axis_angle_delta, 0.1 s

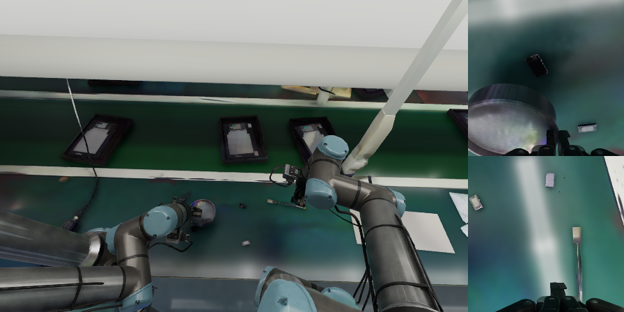R 358 -257 138, 3 12 -99, 98 -21 0, 0. L 341 133 78, 55 -7 -83, 14 99 0, 7. Camera -84 -26 935, 62 0 -78, 2 -100 2

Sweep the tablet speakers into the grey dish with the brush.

right position: 1.4 -1.1 -3.3; rotation: -0.95 0.22 0.22 2.3; gripper: 4.1
left position: 0.0 0.0 0.0; gripper: 0.0
